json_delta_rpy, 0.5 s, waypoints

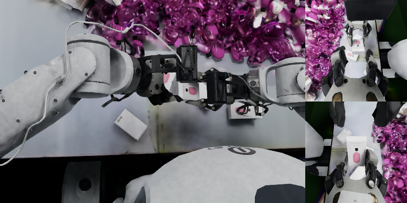R 265 -52 129, 0 82 -57, 100 0 0, 51. L 272 -2 194, 0 -82 -57, -100 0 0, 57. Camera 153 197 857, 11 -21 -97, -2 -98 21

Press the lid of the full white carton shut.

{"right": {"position": {"x": -0.2, "y": -0.2, "z": -0.4}, "rotation": {"roll": 0.1, "pitch": -0.1, "yaw": -0.1}, "grip": 0.39}, "left": {"position": {"x": 9.4, "y": -28.2, "z": -18.0}, "rotation": {"roll": 0.7, "pitch": 0.1, "yaw": 0.2}, "grip": 0.47}}
